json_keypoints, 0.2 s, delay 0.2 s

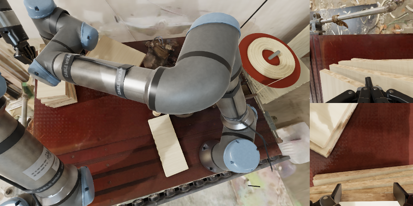R 540 232 116, 0 15 -99, -100 4 1, 88. L 549 363 134, -57 -6 -82, 82 -3 -57, 0. Camera 88 0 747, 31 -18 -93, -23 -97 11
{"right": {"points": [540.5, 213.7, 235.0, 594.2, 230.2, 116.1, 486.7, 234.4, 116.8]}, "left": {"points": [617.9, 370.7, 232.4, 557.4, 363.1, 128.6, 541.0, 363.7, 140.0]}}

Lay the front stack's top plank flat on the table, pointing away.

{"right": {"points": [523.8, 208.4, 242.6, 578.3, 227.3, 124.3, 470.7, 230.6, 124.3]}, "left": {"points": [602.1, 356.5, 236.2, 541.6, 348.1, 132.4, 525.2, 348.7, 143.8]}}
